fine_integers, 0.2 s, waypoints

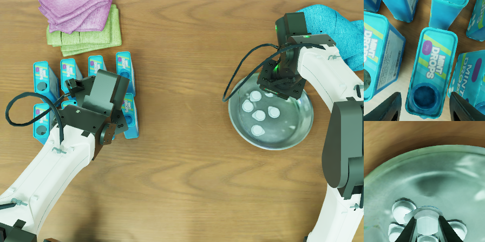R 414 -204 45, 11 5 -99, -36 -93 -8, 17. L 308 199 107, 39 17 -91, 38 -92 -1, 43. Camera 28 38 915, 33 -2 -94, 0 -100 2
41395,-20390,4526,-30170,5765,-1498,1733,30777,19892,10740,-29247,-5809,-6430,4299

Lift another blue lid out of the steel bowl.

39757,-16893,9412,-27808,3206,-4377,191,30868,19354,13981,-29919,-6783,-8283,4332
